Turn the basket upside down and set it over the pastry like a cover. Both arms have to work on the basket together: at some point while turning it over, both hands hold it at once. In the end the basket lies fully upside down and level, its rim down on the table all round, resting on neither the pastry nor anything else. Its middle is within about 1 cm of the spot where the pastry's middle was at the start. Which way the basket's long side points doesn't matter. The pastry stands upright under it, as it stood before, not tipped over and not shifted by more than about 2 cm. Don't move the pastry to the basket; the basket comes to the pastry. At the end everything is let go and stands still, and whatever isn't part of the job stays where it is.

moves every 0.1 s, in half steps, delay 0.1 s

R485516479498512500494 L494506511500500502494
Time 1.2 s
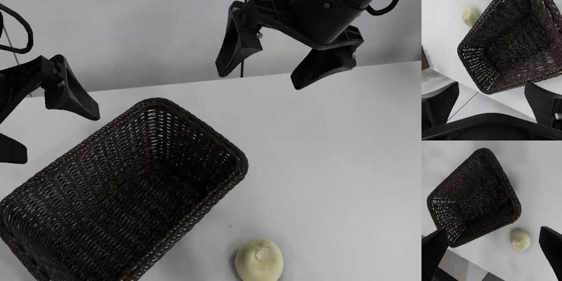C549 R512595357449586507583547531100 L458601342549582528416554490100

R472530457496522499494 L488514522499500504494
R464536448496528497500 L485516530499500506500
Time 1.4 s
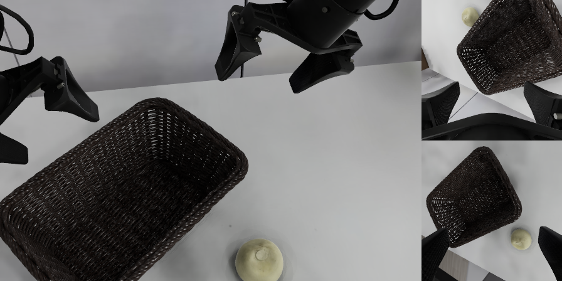C549 R510598354450586507584547526095 L457603342549583527416553489095

R462534447498532498494 L484512536499500506494
R461534449498536498494 L482512538501500508494
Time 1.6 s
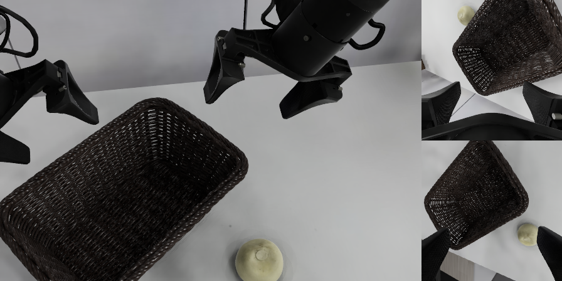C549 R507601348452587509587546518092 L456605345547584526415551489092

R468528459500530500500 L483508532501500506500
R468530459500534500493 L483510532501500506494
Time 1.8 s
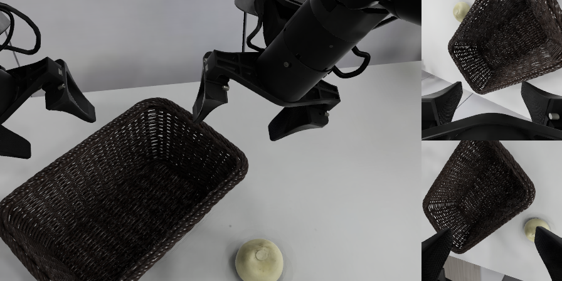C549 R503605344454588513589545509090 L455607347545585525414549489089

R466534456498538498494 L482512536499500508494
R474524470500530500500 L487506528
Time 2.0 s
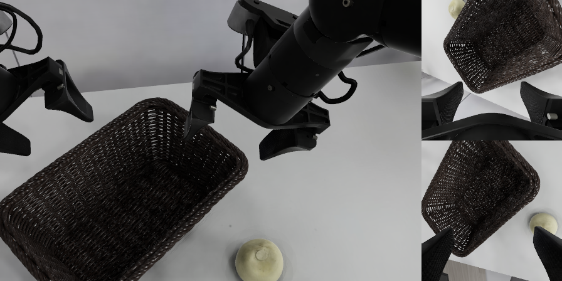C549 R501608340456589516590544501084 L454609350544586525413548489084

R476526472498532500493 L488508526499500506493
R472530469500536498493 L488510526499500506493
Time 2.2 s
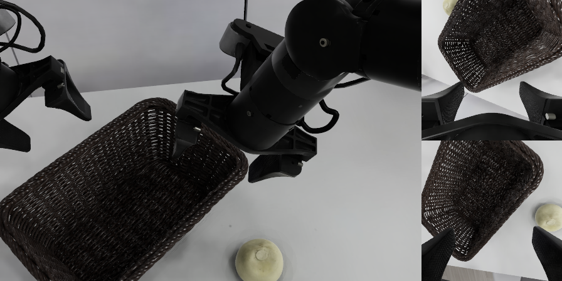C549 R499610337458589518590543493081 L453610351542587524412546488081

R471536467498544498491 L489514531501500508491
R469540467496546497494 L489516531500500510494
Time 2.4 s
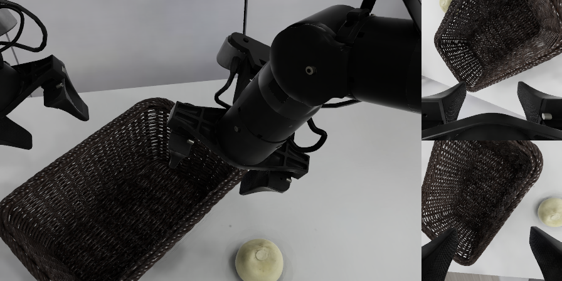C549 R496613333462590523589542482075 L452612353541588523411544488075

R481530481498532500500 L493508521501500506500
R486530486496532497494 L495506519501500506494
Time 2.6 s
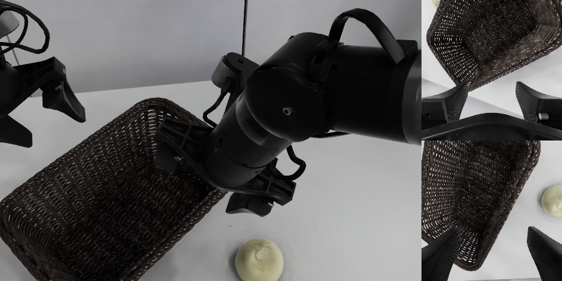C549 R494616331465590525586541471073 L450614355538590523410542487072

R486530488496532497494 L499506518499502506494
R487526490496526497500 L501504516501502506500
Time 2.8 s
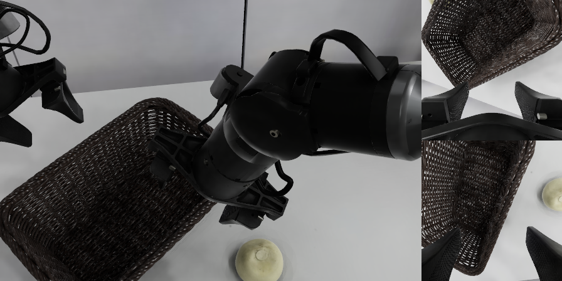C549 R493618330468591527584540463068 L450615357537590522409540487067

R489524494498526498493 L504504513499502506493
R490520498498526498493 L504504511501502506494
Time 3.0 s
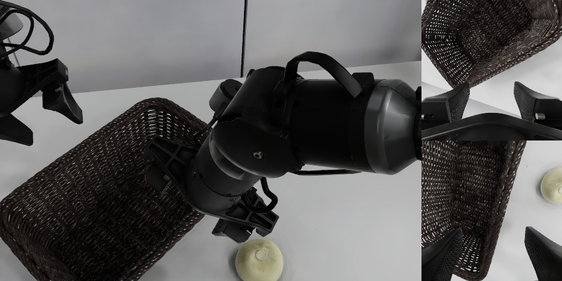C549 R492621329471592528581539457065 L449616357536591521409539487064

R490518498498526498500 L506502513
R492512501498520498500 L504500511501500504500
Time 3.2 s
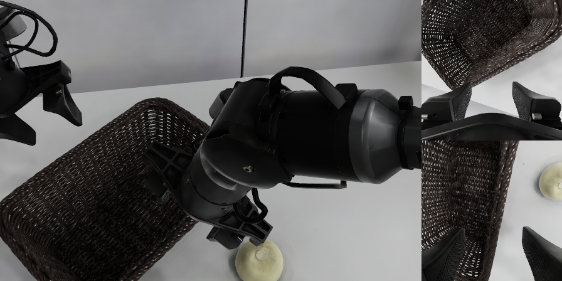C549 R492623328474592529578538450061 L450618358534592521408537487061

R493510503498518498494 L506500511501500504494
R495510505498520498494 L506500511501500504494
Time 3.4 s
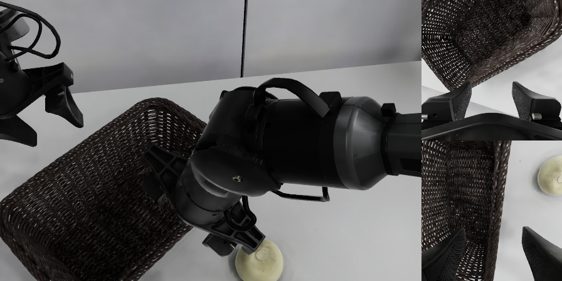C549 R491624328476592530575537446059 L449618358533592520408536487059

R495512505498522498500 L507500509501502504500
R495512505498522498500 L507500509
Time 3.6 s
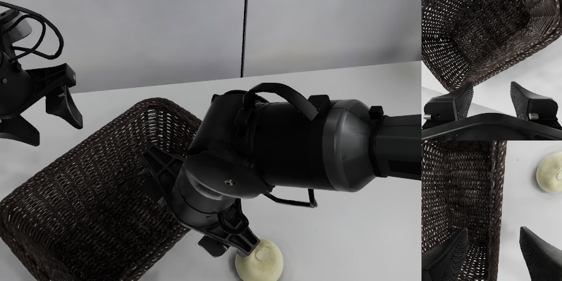C549 R491626328478593530572536441056 L450619358532593520407535487056

R497506504500514498500 L507498507
R497500504500508498500 L507494507
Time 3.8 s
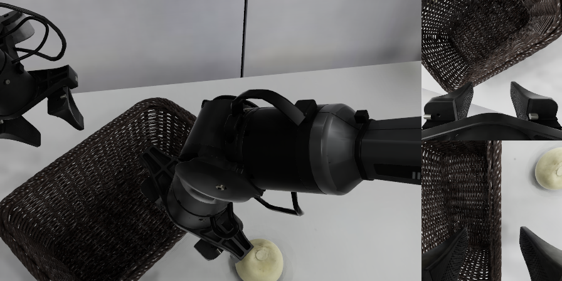C549 R490627328480593531568536437056 L450620359532593519407534487056

R499496504 L505492507
R499496504 L505490507
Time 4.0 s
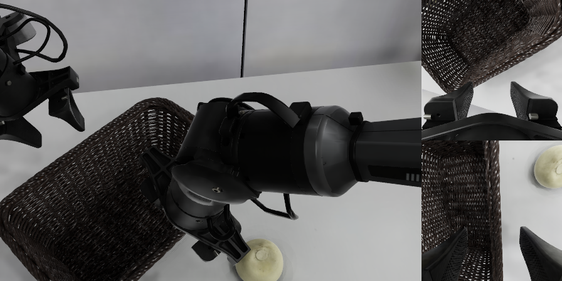C549 R490627328480593531568536436056 L450620359531593519407534487056

R500496502 L505490505
R500496502 L505490505
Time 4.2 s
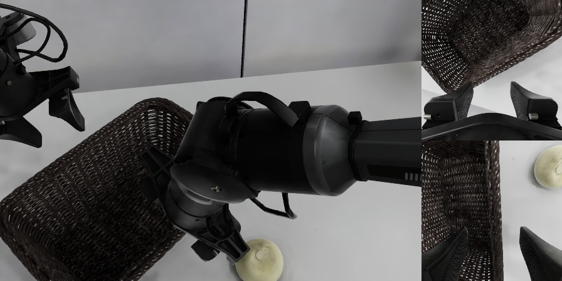C549 R490627328480593531568536436056 L450620359531593520407534487056

L503490505
L501492504
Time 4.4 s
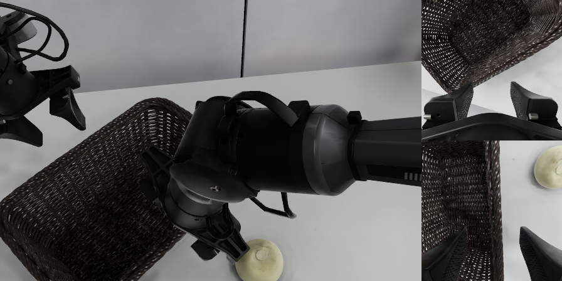C549 R490626329481593531568536436056 L450620359532593520407534488056

L502496502
hold
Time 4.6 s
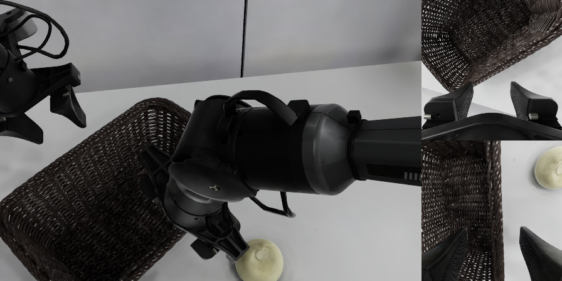C549 R490626329481593532568536436056 L450619359532593521407534488056

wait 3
R497518506 L500498500
R494534511
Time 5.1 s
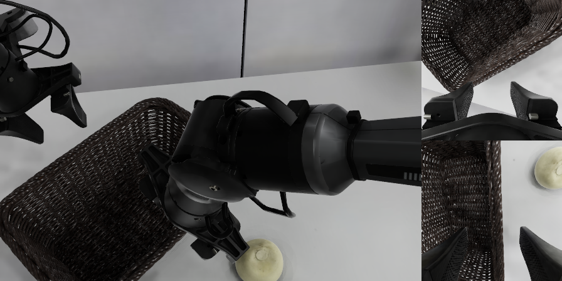C549 R490627329481593531568535436056 L451619359532593520407534488056

R492540513
R494530511
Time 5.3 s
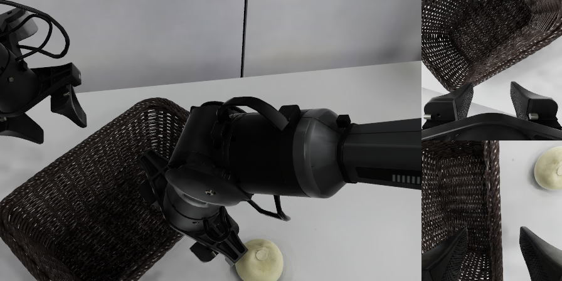C549 R490630329482593531569535436056 L451619359532593520407534488056

R496524510502498502500
R498524512
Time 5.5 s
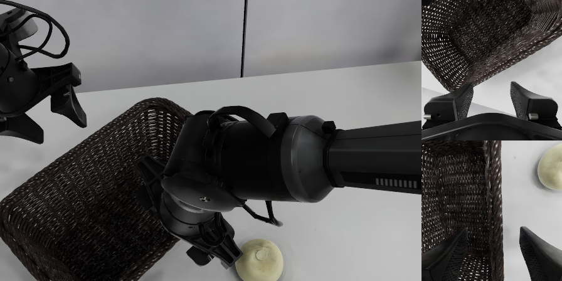C549 R489632330481593531569535437056 L451619359532593520407534488056

R500526510
R503526509
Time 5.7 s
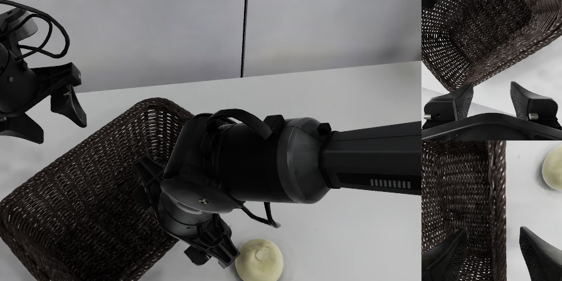C549 R488633330481593532569536437056 L451619359532593520407534488056

R503524509
R505524509
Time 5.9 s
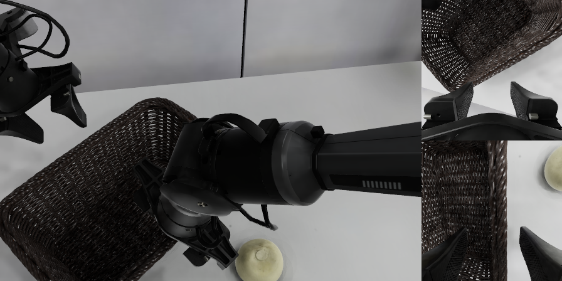C549 R488635331481593532569536437056 L451619359532593520407534488056

R505524509
R505518507
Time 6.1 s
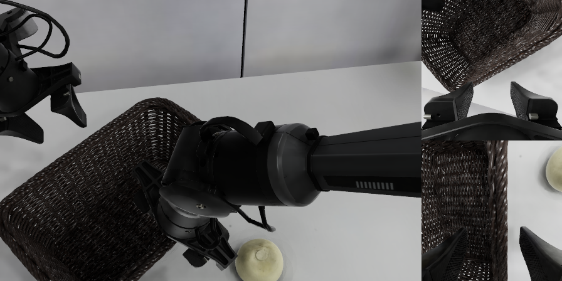C549 R487636331481593532569536437056 L451619359532593520407534488056

R505514505498500500460
R506510503498500500460
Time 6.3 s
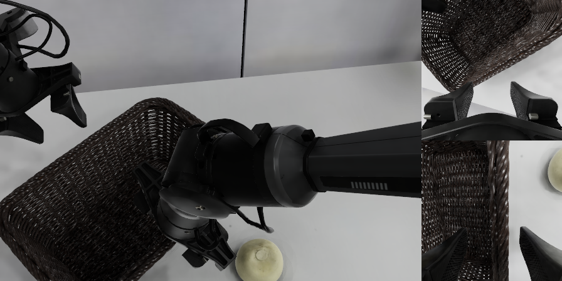C549 R487637332481593532569536437042 L451619359532593520407534488056

R506508503500500500460
R506506501500500502478
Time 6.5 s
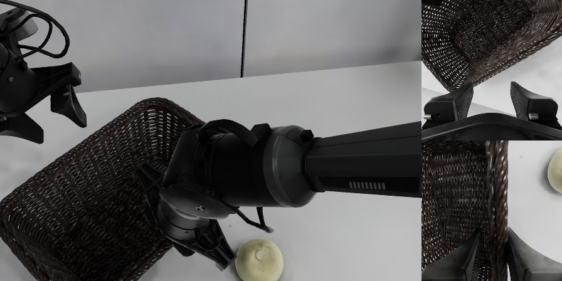C549 R487637332481593532570536438014 L451619359532593520407534488056

R506504501500502502487
R506504501498502500487
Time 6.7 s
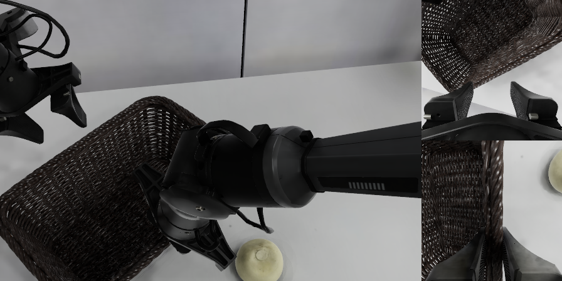C549 R487637332480593532570536438014 L451619359532593520407534488056

R506504501498502500487
R506504501
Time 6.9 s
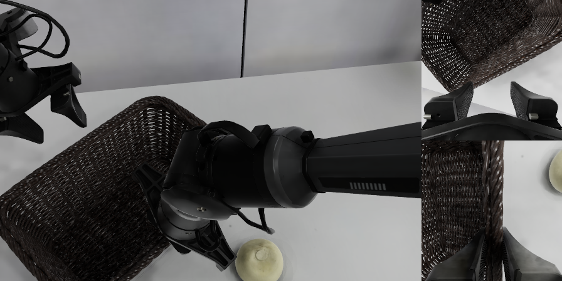C549 R487637332480593532570536438014 L451619359532593520407534488056

R506504501
R504502501
R504504499
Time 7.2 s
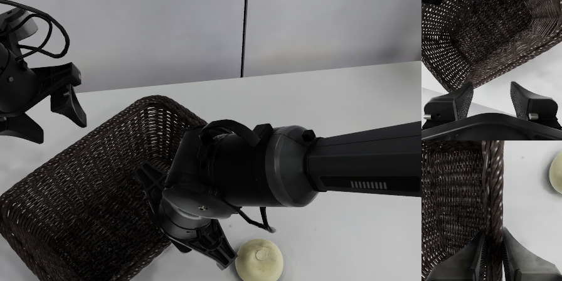C549 R488637332480593532570536438014 L451619359532593520407534488056

R502502498
R502502498
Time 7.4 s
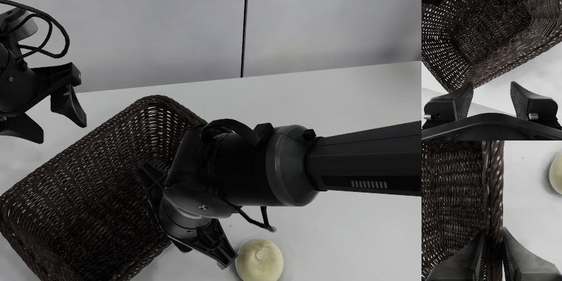C549 R488637332480593532570536438014 L451619359532593520407534488056

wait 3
R511502518500486500490
R518502537500472500490
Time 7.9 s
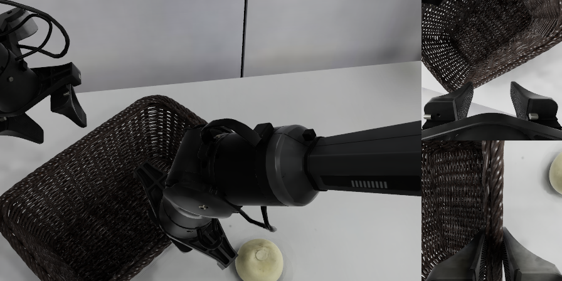C549 R488637333480593531570536439014 L451619359532593520407534488056

R526502553500460500490
R526502557500456500490
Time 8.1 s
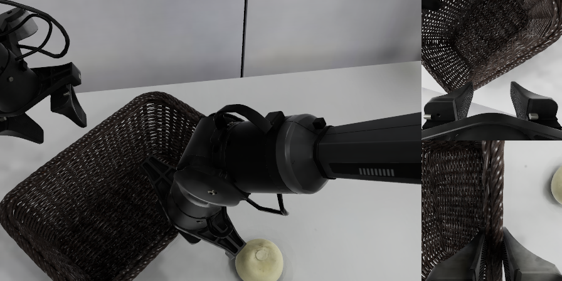C549 R490637337477593529575536445014 L451619359532593520407534488056

R521502558502452500490
R517502559502452498490
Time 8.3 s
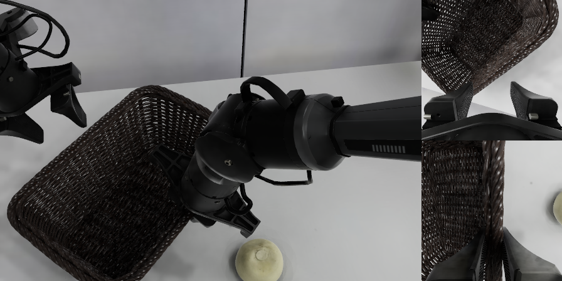C549 R493637342473593525581536453014 L451619359532593520407534488056

R513502561502450498490
R509502562502450498490
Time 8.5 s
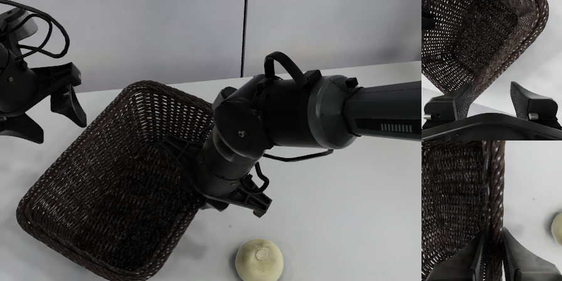C549 R495637347470593522586536464014 L451619359532593520407534488056

R509502562502450498490
R509504562502450498490
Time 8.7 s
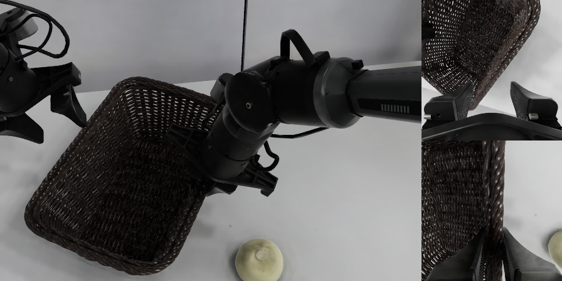C549 R496637352467593517590537474014 L451619359532593520407534488056

R507504562502450498490
R505504561502450498490
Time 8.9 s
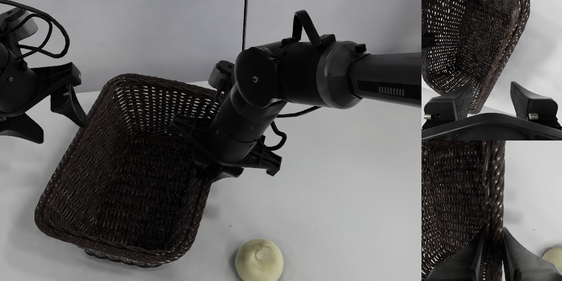C549 R497637357465593513592537486014 L451619359532593520407534488056

R503504561502450498490 L508520503498500502500
R501506559500450498490 L515542506494502501500
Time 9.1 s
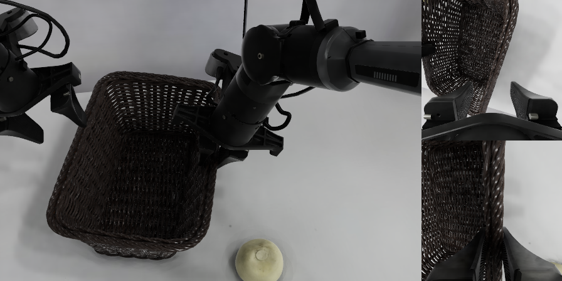C549 R497637362463593509593537498014 L451619359531593520407534488056

R500506538500464498490 L513540506
R499506518500478498490 L515550506
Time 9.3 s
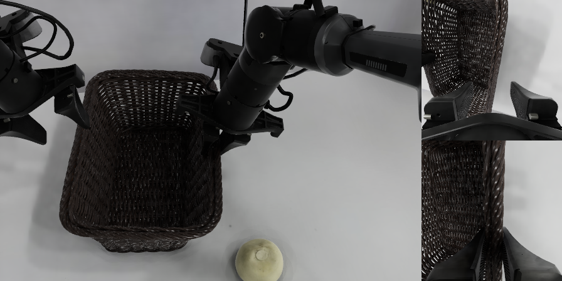C549 R498637367462593504592537508014 L452622360531593518407534488056

R495508503502490498490 L513550508496500499500
R494508501502494498490 L515550510496500499500
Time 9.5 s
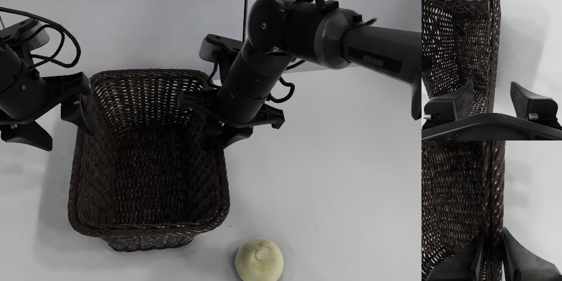C549 R498637367462593503592537510014 L453625360531593518407533488056

R494508499 L511540506
R494508499 L511534506
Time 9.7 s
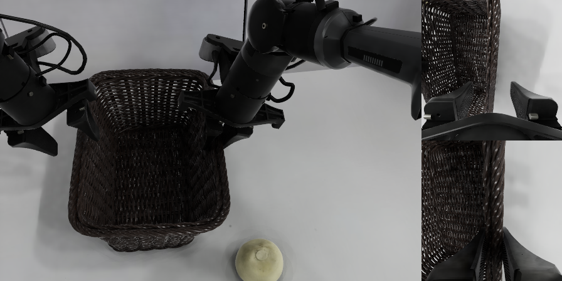C549 R498637367462593503592537510014 L454628360531594516406533488056

R494506501 L511528508498500498500
R496506501 L511528508
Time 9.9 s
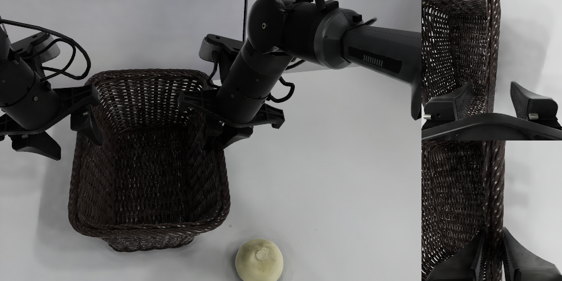C549 R498637367462593503592537511014 L454630360531594516406533488056

R498506502 L511528508
R498506500 L511526506498500498500
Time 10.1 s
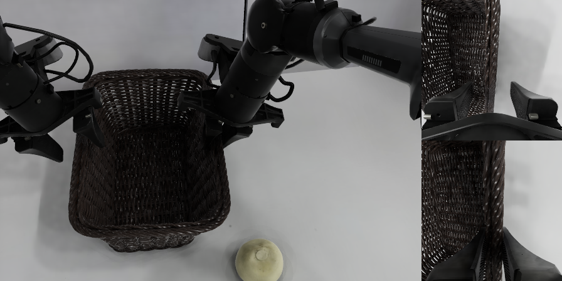C549 R498637367462593503592537511014 L454631361531594515406533488056

R498504500 L513526508
R498504500 L513526506498500498500
